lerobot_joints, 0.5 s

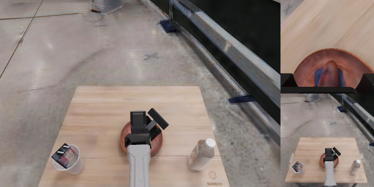R joints 0 130 109 -29 17 47, 572 -17 65, 61 -30 -74, -69 -66 -30, 38. Camera 235 0 741, 66 -1 -75, -2 -100 -1
{"j1.pos": 0.4, "j2.pos": 130.0, "j3.pos": 108.7, "j4.pos": -29.3, "j5.pos": 17.5, "j6.pos": 46.6, "grip.pos": 51}

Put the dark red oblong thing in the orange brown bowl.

{"j1.pos": 0.4, "j2.pos": 129.9, "j3.pos": 108.7, "j4.pos": -29.3, "j5.pos": 17.5, "j6.pos": 46.5, "grip.pos": 80}
